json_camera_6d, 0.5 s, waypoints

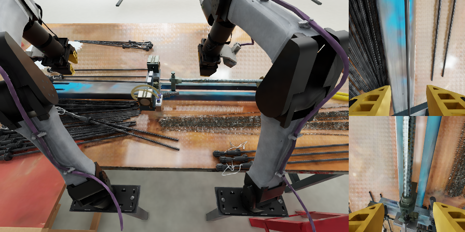R 105 -183 571, -16 36 92, 2 93 -36, 49. L -382 -186 572, 3 27 96, 3 -96 27, 36. Camera 551, -1 -61 -80
{"right": {"position": [0.105, -0.183, 0.571], "rotation": [0.987, 0.042, 0.153, 0.016, 0.933, -0.359], "gripper": 0.049}, "left": {"position": [-0.382, -0.186, 0.572], "rotation": [-0.999, -0.024, 0.033, 0.032, -0.962, 0.270], "gripper": 0.036}}

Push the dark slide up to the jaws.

{"right": {"position": [0.106, -0.189, 0.547], "rotation": [0.981, 0.037, 0.191, 0.028, 0.945, -0.327], "gripper": 0.048}, "left": {"position": [-0.382, -0.184, 0.575], "rotation": [-0.999, -0.013, 0.035, 0.023, -0.960, 0.277], "gripper": 0.036}}
